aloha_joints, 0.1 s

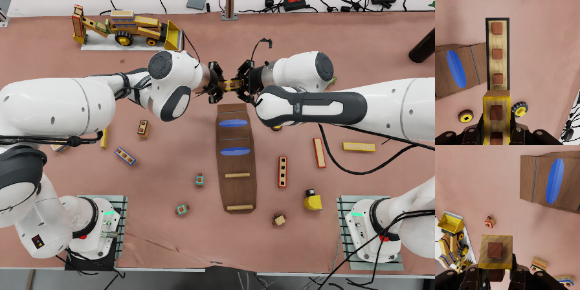R joints 47 6 7 -130 46 176 92, 431 -10 264, 33 56 -76, -92 1 -39, 32. L joints -55 8 6 -131 -15 171 -120, 442 29 239, 34 -43 -84, 93 -1 38, 32. Camera -49 27 1057, 31 3 -95, 0 -100 -3
[-0.962, 0.139, 0.109, -2.278, -0.268, 2.983, -2.093, 0.36, 0.821, 0.112, 0.117, -2.272, 0.800, 3.068, 1.600, 0.36]

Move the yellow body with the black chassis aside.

[-0.963, 0.130, 0.110, -2.284, -0.266, 2.981, -2.094, 0.50, 0.821, 0.112, 0.118, -2.273, 0.801, 3.068, 1.600, 0.00]
